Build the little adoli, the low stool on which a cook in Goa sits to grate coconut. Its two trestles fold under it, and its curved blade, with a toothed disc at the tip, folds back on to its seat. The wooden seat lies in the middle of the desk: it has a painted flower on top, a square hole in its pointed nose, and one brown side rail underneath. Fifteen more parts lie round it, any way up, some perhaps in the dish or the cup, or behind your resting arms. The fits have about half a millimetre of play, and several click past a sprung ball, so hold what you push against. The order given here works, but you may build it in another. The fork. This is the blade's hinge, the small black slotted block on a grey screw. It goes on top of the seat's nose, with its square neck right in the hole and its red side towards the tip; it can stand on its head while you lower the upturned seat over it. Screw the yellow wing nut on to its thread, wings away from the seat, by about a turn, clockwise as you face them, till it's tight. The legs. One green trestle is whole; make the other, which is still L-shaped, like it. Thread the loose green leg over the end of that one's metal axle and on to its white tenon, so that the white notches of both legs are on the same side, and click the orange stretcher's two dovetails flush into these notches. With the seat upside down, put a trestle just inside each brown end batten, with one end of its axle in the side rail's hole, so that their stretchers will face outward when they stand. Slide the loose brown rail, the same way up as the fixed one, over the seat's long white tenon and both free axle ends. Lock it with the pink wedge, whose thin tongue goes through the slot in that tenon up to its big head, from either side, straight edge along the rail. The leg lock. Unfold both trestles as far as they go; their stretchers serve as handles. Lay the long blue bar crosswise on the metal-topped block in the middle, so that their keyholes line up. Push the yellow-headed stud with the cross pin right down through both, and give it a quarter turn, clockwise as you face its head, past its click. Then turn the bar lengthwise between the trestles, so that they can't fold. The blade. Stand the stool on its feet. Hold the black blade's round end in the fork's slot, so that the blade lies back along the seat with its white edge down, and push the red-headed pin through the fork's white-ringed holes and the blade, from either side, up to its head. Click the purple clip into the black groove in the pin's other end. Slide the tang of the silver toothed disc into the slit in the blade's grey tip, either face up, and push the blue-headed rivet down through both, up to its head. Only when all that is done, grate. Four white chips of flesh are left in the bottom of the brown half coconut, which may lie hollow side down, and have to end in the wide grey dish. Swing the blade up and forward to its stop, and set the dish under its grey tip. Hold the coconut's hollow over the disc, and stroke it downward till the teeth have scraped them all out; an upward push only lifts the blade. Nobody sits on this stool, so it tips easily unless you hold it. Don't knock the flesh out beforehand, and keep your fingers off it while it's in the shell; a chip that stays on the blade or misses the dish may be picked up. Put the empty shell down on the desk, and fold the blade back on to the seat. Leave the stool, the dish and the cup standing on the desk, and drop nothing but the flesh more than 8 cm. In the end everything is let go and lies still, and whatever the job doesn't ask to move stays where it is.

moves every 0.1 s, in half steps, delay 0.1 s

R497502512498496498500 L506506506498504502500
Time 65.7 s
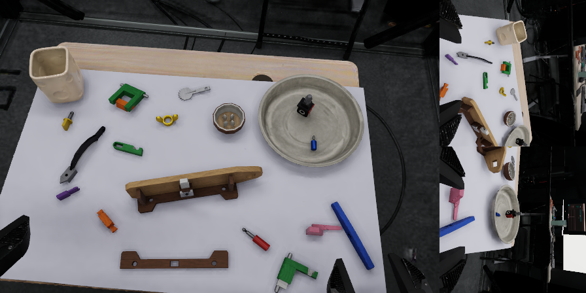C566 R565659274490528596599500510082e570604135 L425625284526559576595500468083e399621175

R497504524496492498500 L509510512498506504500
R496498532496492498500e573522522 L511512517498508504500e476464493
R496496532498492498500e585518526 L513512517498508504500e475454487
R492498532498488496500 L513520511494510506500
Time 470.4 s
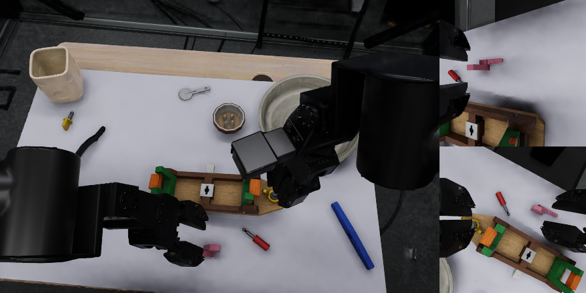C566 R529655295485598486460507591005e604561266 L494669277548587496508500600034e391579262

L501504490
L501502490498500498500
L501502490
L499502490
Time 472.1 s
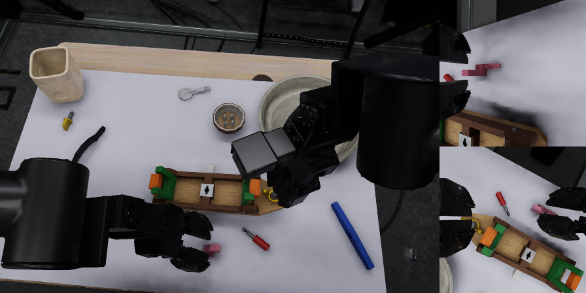C566 R529655295485598486460507591005e604561266 L496673274550586496507501600026e392582263

L504508500
L504508500
L504508498
L504508498
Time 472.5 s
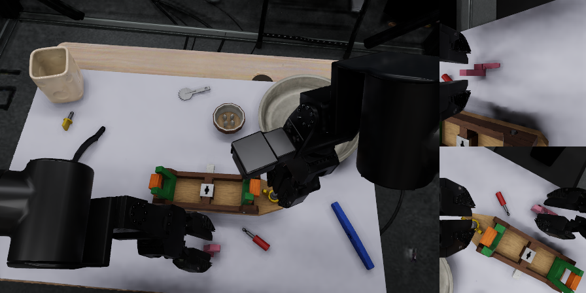C566 R529655295485598486460507591005e604561266 L497675274550586496507501600026e393583264

L504508500
L504508500
L504508500
L506508498
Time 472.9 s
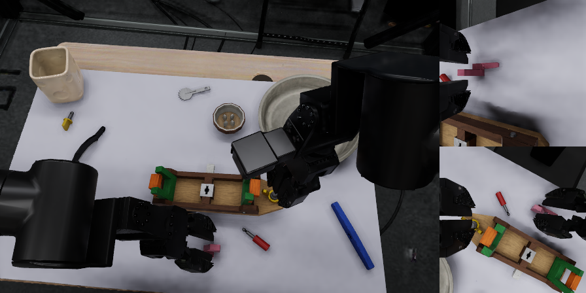C566 R529655295485598486460507591005e604561266 L498676274550586496507501600026e394583265

L504508500
L502506498
hold
hold
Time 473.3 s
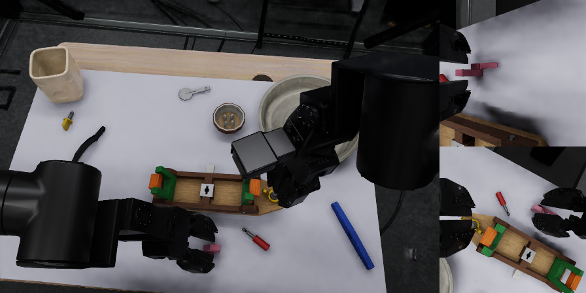C566 R529655295485598486460507591005e604561266 L498677274550587496507501600026e395584266

hold
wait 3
L500500502502500498474
L500500502502500498474
L498500498500500500483
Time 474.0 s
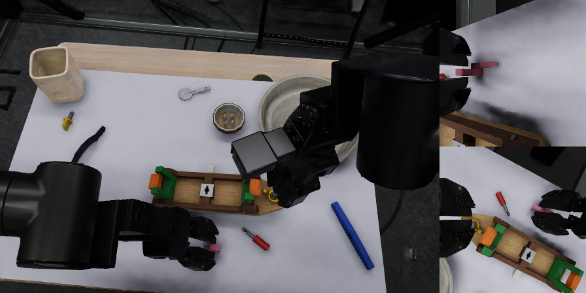C566 R529655295485598486460507591005e604561266 L499677274551586496508500600014e394584266

L500500498498500500490
L500500498498500500490
L498500498500500502490
hold
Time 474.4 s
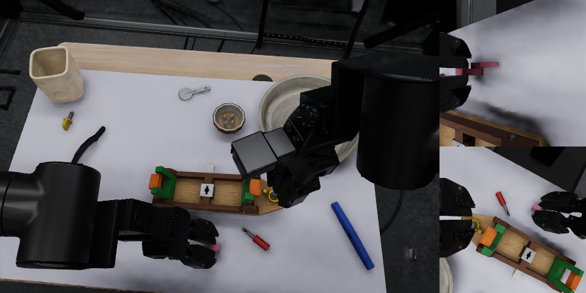C566 R529655295485598486460507591005e604561266 L499677274551586496507500600011e394584265

hold
hold
hold
hold
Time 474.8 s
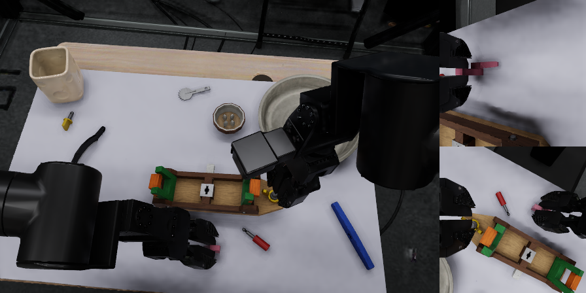C566 R529655295485598486460507591005e604561266 L499677274550586496508500600011e395584266

hold
R500504500 L502488502
R500506500 L502476504
R500508502 L506468508
R500508502502502498500 L503468510500498496490
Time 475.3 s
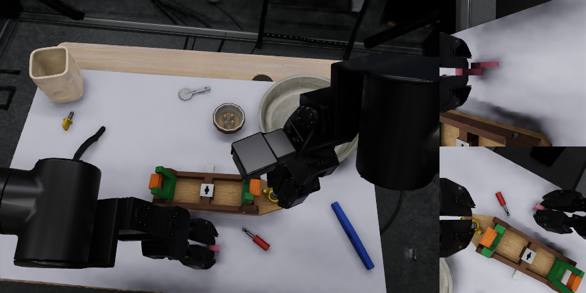C566 R529656295485598486460507591005e604561266 L499675274550587496508501600011e395583266

R500508502 L503468510
R500506498 L503466510
R500506498 L503466510
R500508500 L503468512
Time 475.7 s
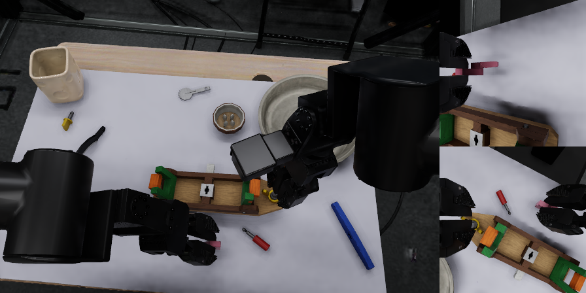C566 R529657296486598487461507592005e604562266 L499668275551586496507501600011e394580265

R500506500 L504480508
R500506500 L503480510
R500506502 L503474510
R500508502 L505468514
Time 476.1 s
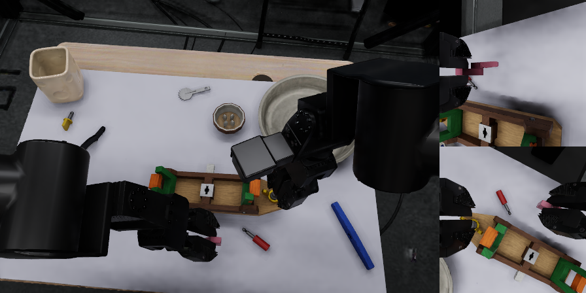C566 R529658295486598486460507592005e604562266 L499665276551586495507501600011e394578265

R498508502 L505468514
R498508500 L505468514e496496496
R500508500 L505468514502498496490e496498496
R500508502 L507470514
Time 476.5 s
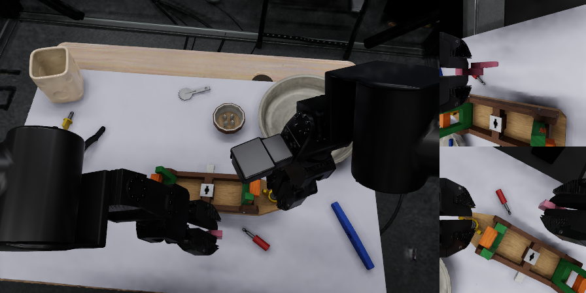C566 R529660296486598486460507592005e604563267 L500659278551586496507501600011e394576265

R500508502 L505470512
R498506502 L503478512
R498502500 L505480514
L505478516
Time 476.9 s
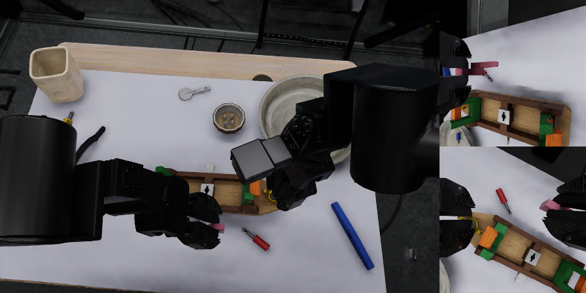C566 R529661296486598486460507592005e604564267 L500654280552585496506501600011e393574265

L509474522500498498490
L509474522
L507472522502498496490
L507472520
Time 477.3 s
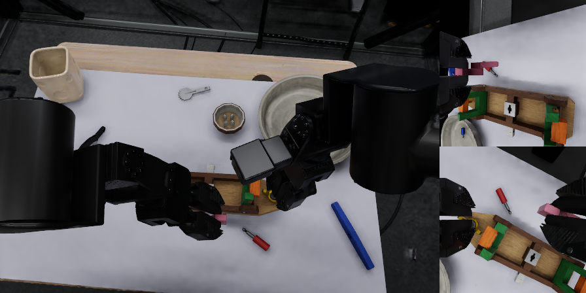C566 R529661296486598487460507592005e603564267 L502649283553585496505501600011e394572266

L507472522
L505480516
L507490520500498498490
L509496524
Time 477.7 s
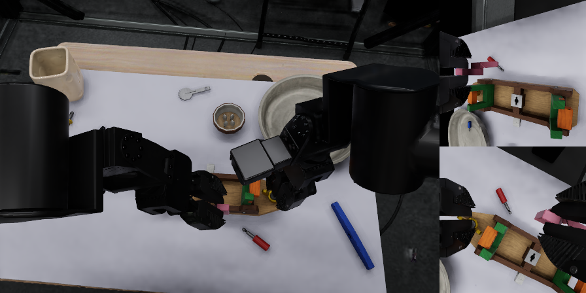C566 R529661296486598487460507592005e603564267 L502646286553585497505501600011e395570266

L512496531500498496490
L512496531e506514506
L510498531500498496490e506514506
L512496531
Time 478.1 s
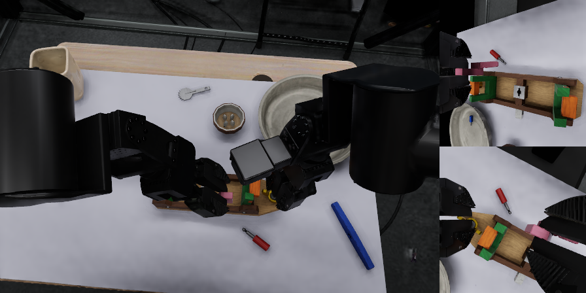C566 R529661296486598487460507592005e603564267 L504645292555584497504501600011e396571267

L512496531500498496490
L512496531
L507498518
L509500518500498496490
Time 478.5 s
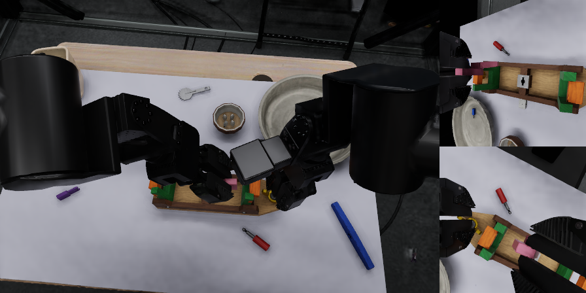C566 R529661296486598487460507592005e603564267 L506645297556583498503501600011e398572269

L511504525
L511506529500498496490
L511506529
L509506528500498496490
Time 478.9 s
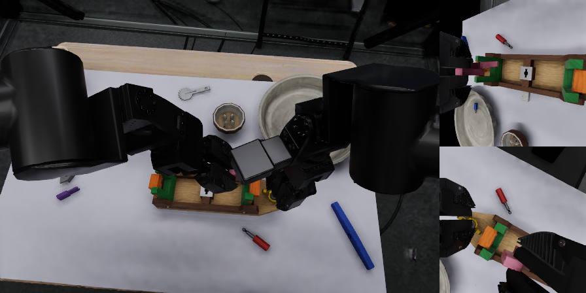C566 R529661296486598487460507592005e603564267 L508646302558582499501501600011e399573270

L511506529
L509508528498498498490
L511506529498498496490
L507504518
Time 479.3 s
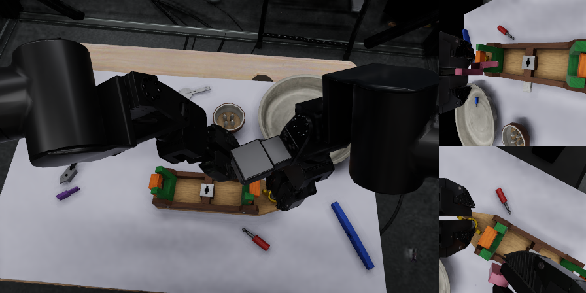C566 R529661296486598487460507592005e603564267 L510647308560580499500501600011e402574272

L505512514
L505520514
L505526516
L507526516500498498490
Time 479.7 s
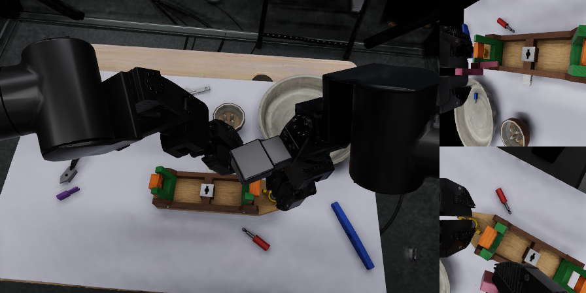C566 R529661296486598487460507592005e603564267 L511650311560580499500501600011e403576273

L507526516e506524504
L505526516
L507522516500500496490
L507514514
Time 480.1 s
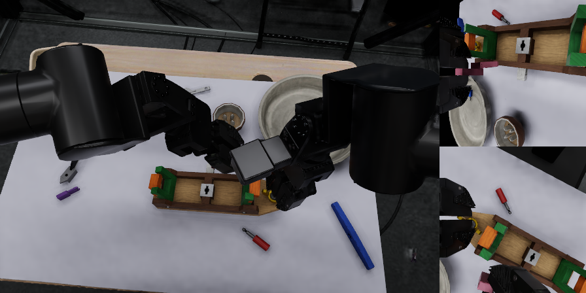C566 R529661296486598487460507592005e603564267 L512654314561579500499501600011e404579274

L502520508
L504520506
L502520504
L504518504
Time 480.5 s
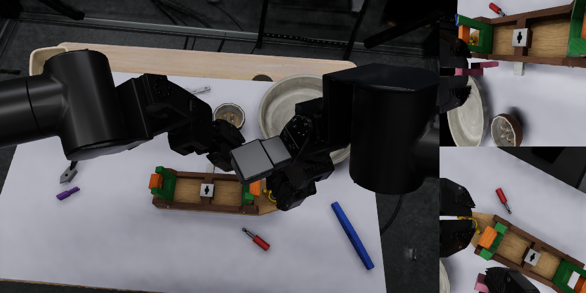C566 R529661296486598487460507592005e603564267 L512658316562579500499501600011e405582275

L504518504498498498490
L502516504
L502514504
L502512504
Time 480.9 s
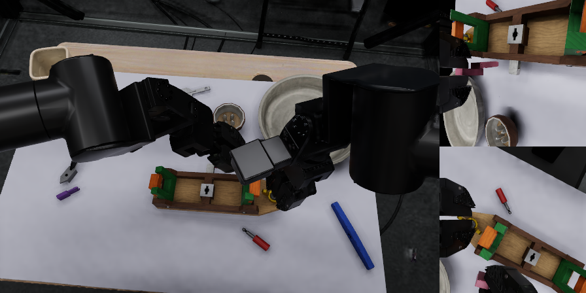C566 R529661296486598487460507592005e603564267 L512661316562578500498502600011e406583275

L502510504
L502508502
L502506500
L500506498
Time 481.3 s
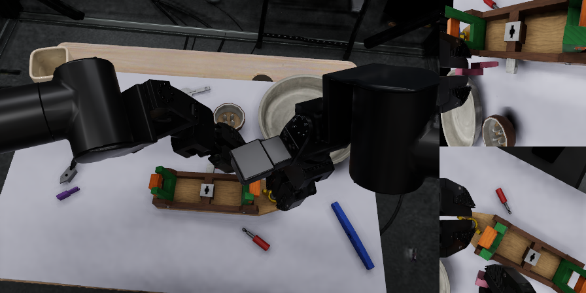C566 R529661296486598487460507592005e603564267 L513663317562578500498502600011e406584276

L500508498
L500508498
L500508498
L500508498
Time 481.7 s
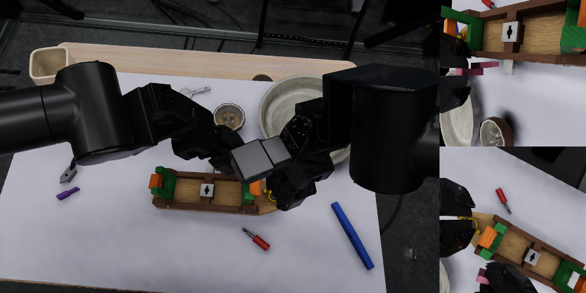C566 R529661296486598487460507592005e603564267 L513664316562578500498502600011e406585275

L498508498
L498508498
L498508498
L500508496
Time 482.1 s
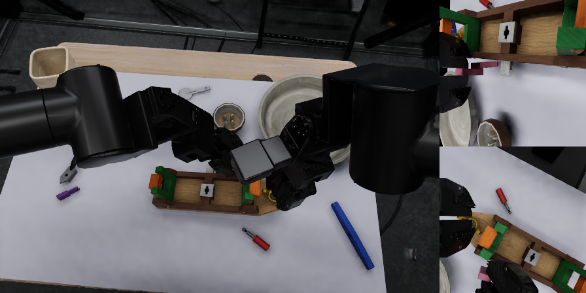C566 R529661296486598487460507592005e603564267 L513666315562578500498502600011e406586275

L498506498
L498504500
hold
hold
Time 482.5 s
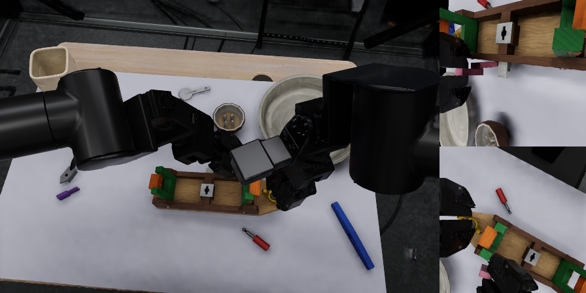C566 R529661296486598487460507592005e603564267 L513667315562578500498502600011e406586275

hold
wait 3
R500506500
R500512500500498502500
R502518500
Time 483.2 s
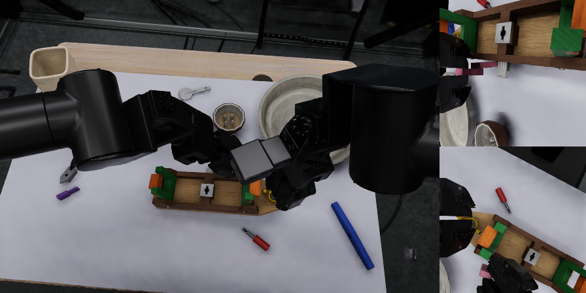C566 R529661296485598487460506591005e603564267 L513667315562578500498502600011e406586275

R504514500
R502508500
R502508502
R502510502
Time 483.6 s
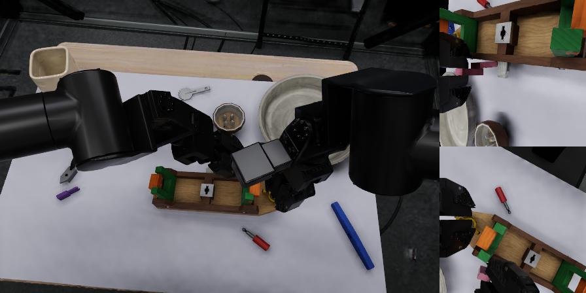C566 R529663296485598486459506591005e604565267 L513667315562578500498502600011e406586275

R502510500
R502508500
R502508500
R502508498
R502508498
R502508498
R502508498
R502508498
R502508498
R502510498
R504512498
R504512498
R504512498
R504512498
R504512498
R504512498
R504512498
R504512498
R504512498
R504512498 L500500500502500498490
R504512498 L500502502
R504512498
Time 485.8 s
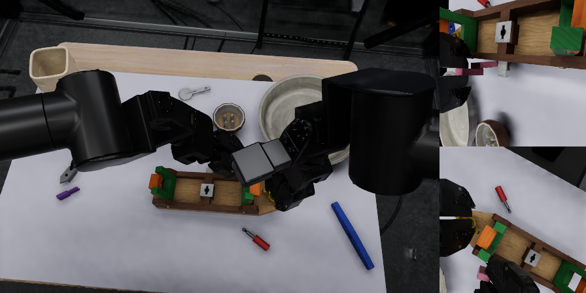C566 R529663296485598487459506591003e604565267 L513667315563578500498501600011e406586275

R504512498
R504512498
R504512498
R504512498
R504512498
R504512498
R504512498
R504512498
R504512498 L498500500
R504512498 L496500500
R504512498 L496500500
R504512498 L492500500
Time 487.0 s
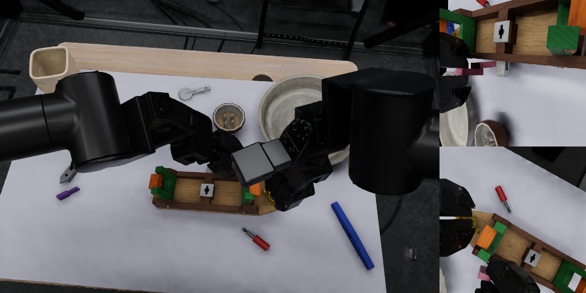C566 R529663296485598487459506591003e604565267 L512667315563578500498501600011e405587275

R504512498 L492500500500502498490
R504512498 L494500500
R504512498 L492502500500502500490
R504512498 L490502499500504500490
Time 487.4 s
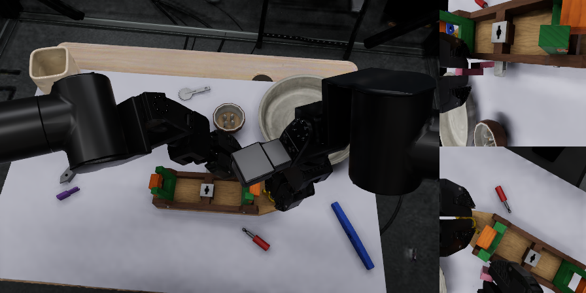C566 R529663296485598487459506591003e604565267 L511667315564577500500501600011e404587274

R504512498 L492500502
R504512498 L492500502502502502490
R504512498 L490502501502504502490
R504512498 L492500500
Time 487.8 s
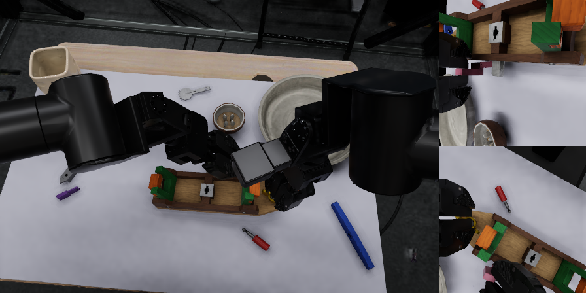C566 R529663296485598487459506591003e604565267 L510668315563577498502500600011e404586274

R504512498 L492500502
R504512498 L490500501500502500490
R504512498 L494500500
R504512498 L492500502500502500490
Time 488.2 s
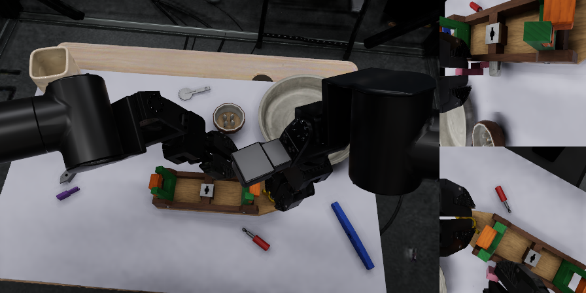C566 R529663296485598487459506591003e604565267 L509668314563578497505500600011e403586273

R504512498 L492500502502504500490
R504512498 L492500502
R504512498 L492500502500502500490
R504512498 L490500499500504500490
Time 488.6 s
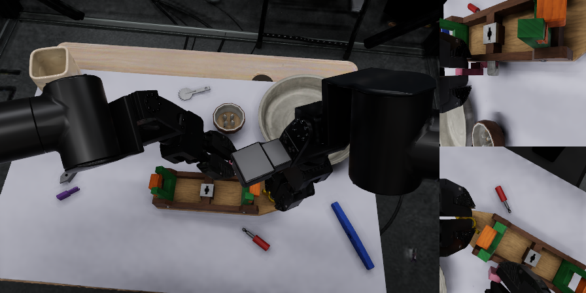C566 R529663296485598487459506591003e604565267 L508668314563578496507500600011e403586273

R504512498 L492500502
R504512498 L492500502
R504512498 L492500500500502500490
R504512498 L492500500
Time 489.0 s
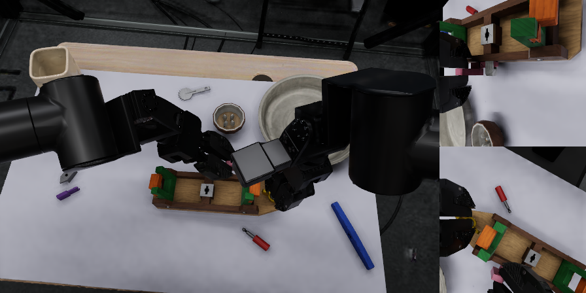C566 R529663296485598487459506591003e604565267 L507668314563577495509500600011e402586272

R504512498 L496500502
R504512498 L496500502
R504512498
R504512498
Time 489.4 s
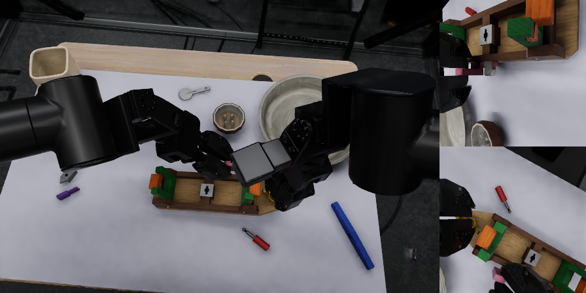C566 R529663296485598487459506591003e604565267 L506668314563577494509500600011e402586272

R504512498
R504512498
R504512498
R504512498
R504512498
R504512498
R504512498 L498500500
R504512498 L494502500
R504512498 L492502502
R504512496 L494502502
R504512496 L494500500
R504512498 L492502502
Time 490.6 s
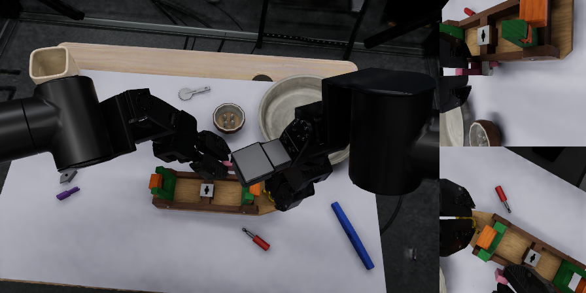C566 R529663296485598487459506591003e604565267 L505668314563577494509500600011e401586271

R504512498 L492502502
R504512496 L494502502
R504512496 L494502502
R504512498 L492502502
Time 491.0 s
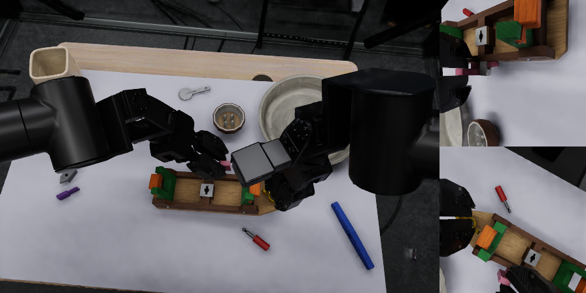C566 R529663296485598487459506591003e604565267 L503669314563578494509500600011e400586271

R504512498 L492500500
R504512496 L494500500
R506512496 L496502502
R506512496
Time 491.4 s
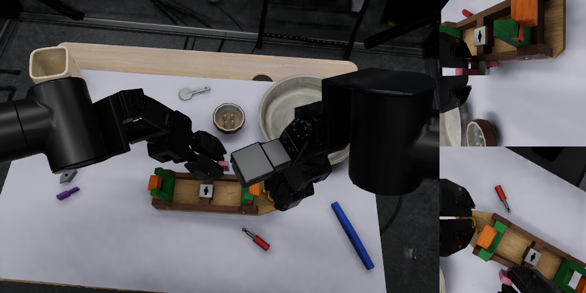C566 R528663296484598487459506591003e604565267 L503669314563577494510500600011e400586270

R506512496
R506512496
R506512496
R506512496
R506512496
R506512496
R506512496 L498500502502500500514
R506512496 L498500502502500500508
R506512496 L498500500500500500506
R506512496 L504500496
R506512496 L504500496
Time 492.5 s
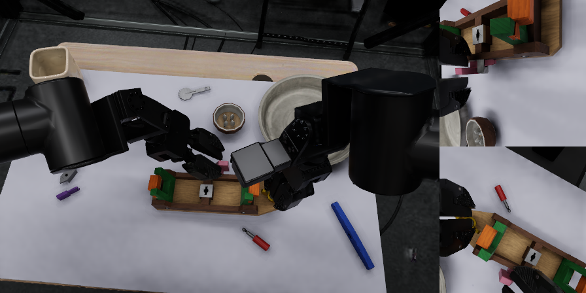C566 R528663296484598487459505591003e604565267 L502669315563578495509499600017e399586270

R506512496 L504500496
R506512496 L506498494
R506512496 L506498494
R506512496 L506498494
R506512496 L506498494
R506512496 L506498494
R506512496 L506500494
R506512496 L504500496
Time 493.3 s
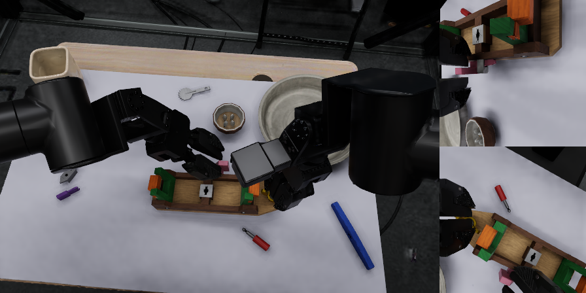C566 R528663296484598487459505591003e604565267 L502669315563578495509499600017e399586270

R506512496
R506512496
R506506496
R506500496
R506494496
R506488496
R502488498
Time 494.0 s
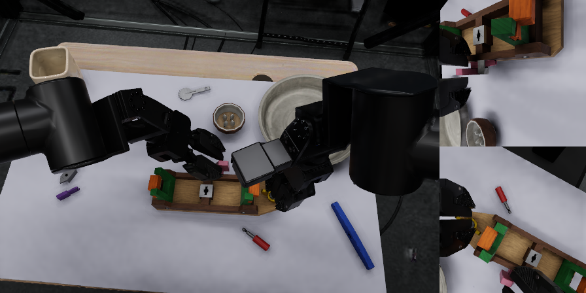C566 R529662296485598486459506591004e604565267 L502669315563577494510499600017e399586270

R500490500
R514494493502516504500
R531496486504530506500
R537500480504536506500
